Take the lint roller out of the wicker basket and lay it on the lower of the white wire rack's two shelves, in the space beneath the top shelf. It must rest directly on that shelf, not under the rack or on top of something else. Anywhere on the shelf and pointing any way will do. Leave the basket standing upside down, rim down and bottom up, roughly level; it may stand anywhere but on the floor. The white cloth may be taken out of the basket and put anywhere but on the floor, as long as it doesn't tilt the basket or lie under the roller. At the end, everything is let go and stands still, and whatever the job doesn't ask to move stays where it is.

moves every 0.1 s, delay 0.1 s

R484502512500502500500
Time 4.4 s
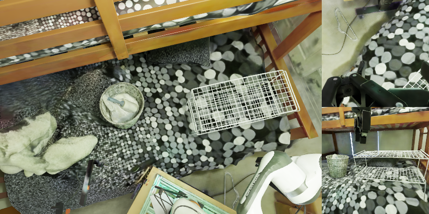C576 R620753240489599491420496559088e538688167

R468505525500503500500
R447508542500506499500
R433509552501508499500
R426510556502509498493
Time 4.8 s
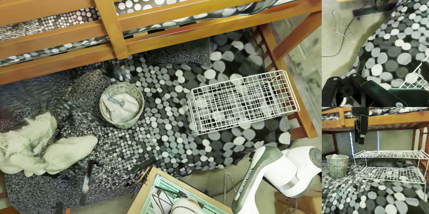C576 R608755249488599489422497562088e536688168

R425510556502510498493
R425511555503510498493
R426512555503511498500
R427513554503511498495
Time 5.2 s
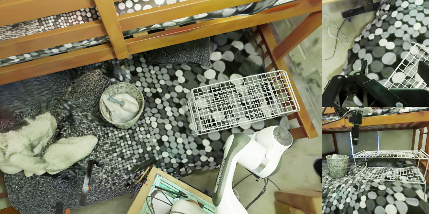C576 R585759266490599491427499568079e534688168

R427513554502511498500
R427514555502511499495
R427515557501512500500
R427516558501512500495
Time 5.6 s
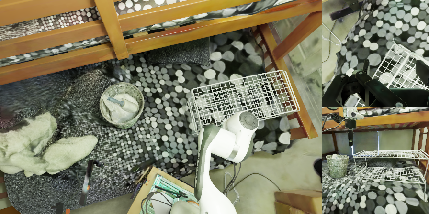C576 R564762279492599493433500574074e533688171

R427515560501512500500
R425514561501512501494
R423514561500512501500
R422514560500512502494
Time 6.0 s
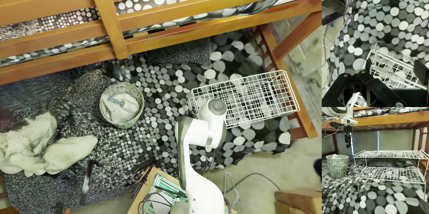C576 R542767294494600494441501581069e534687179

R421515560500513502500
R421517558500513501493
R422519557500513500500
R421521554500514499493
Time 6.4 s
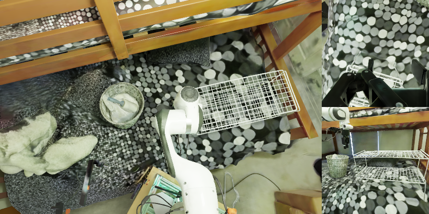C576 R517772308493600496451500587062e536688193

R419523553500514499500
R417526549500515499491
R415529546500516499494
R414531543500517500490
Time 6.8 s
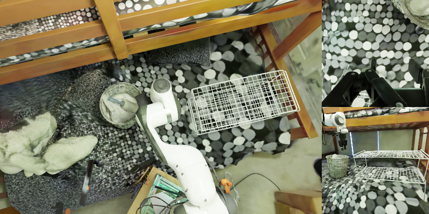C576 R493779319495600497463501593053e538692210

R413532542500518500495
R413533541501519499492
R413534541501520498500
R415536538501522498494
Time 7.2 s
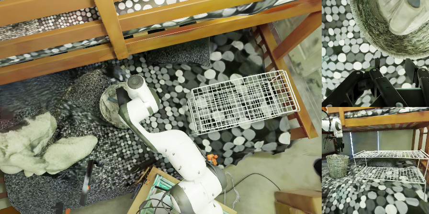C576 R468789328496600498479501598043e534702228

R416537535500523497500
R430533530499521496500
R442527526499519496500
R465516521499513497500
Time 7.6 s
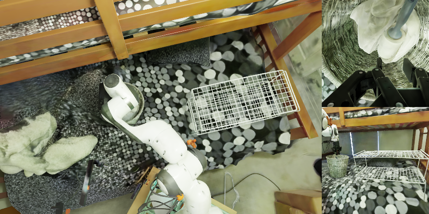C576 R443800334498600500499500600039e522716241

R483506517500508498500
R496499513500505499500
R502495510500504499500
R502495506500503498500
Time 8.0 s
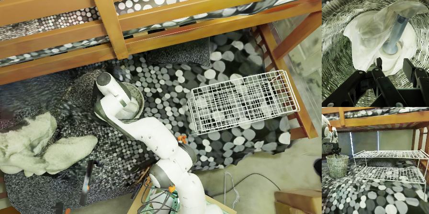C576 R437804338499600500507500600039e514725245

R501496503
R500498502
R500498502
R500498502
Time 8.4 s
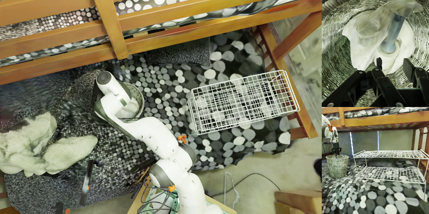C576 R437803338499600500508500600039e514726246

R500498502
R501498502
R501499502
R500499502
R500499502
R501499502
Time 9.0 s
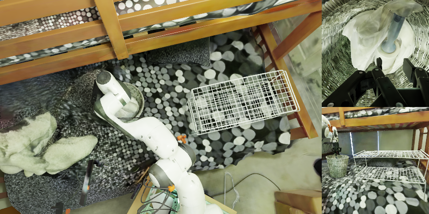C576 R437803338499600499508501600039e514726246

R501499502
R501499502
R501499502
R501499502
R501499502
R501499502
hold
